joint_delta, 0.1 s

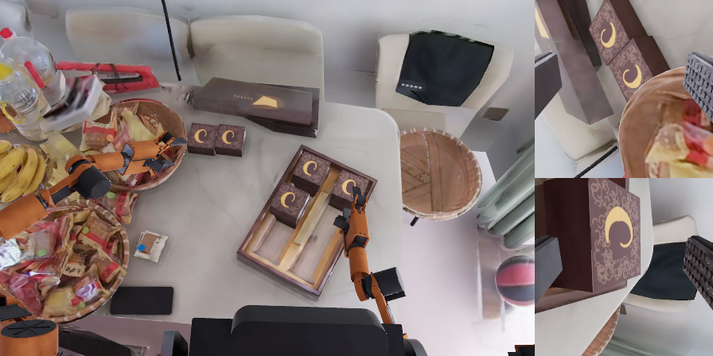R joints 97 -93 -107 -93 -28 43 -49, 528 -192 123, 89 -5 -46, 44 -21 88, 71. L joints -120 -47 148 -94 -54 31 97, 635 290 171, 51 -54 -67, -46 48 -75, 72. Camera -38 48 1364, 45 0 -89, 2 -100 2

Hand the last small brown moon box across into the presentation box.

R494499503485507507487501 L500500500500500500500501
